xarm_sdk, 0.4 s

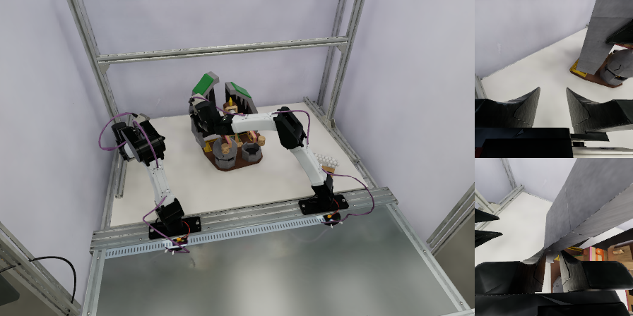R 404 165 203, 90 33 -28, 38 -92 13, 23. L 418 352 147, 72 -69 -9, -70 -72 0, 56. Camera -687 178 999, 72 -13 -69, -18 -98 0
right.set_servo_cartesian([404.0, 164.8, 203.1, 155.5, -72.0, 45.7])
right.set_gripper_position(232)
left.set_servo_cartesian([417.8, 351.8, 147.4, 177.1, -84.9, -41.2])
left.set_gripper_position(565)

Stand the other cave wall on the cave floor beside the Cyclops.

right.set_servo_cartesian([409.7, 158.0, 188.3, 160.4, -74.8, 34.4])
right.set_gripper_position(0)
left.set_servo_cartesian([417.8, 351.8, 147.2, 178.0, -84.9, -42.1])
left.set_gripper_position(567)
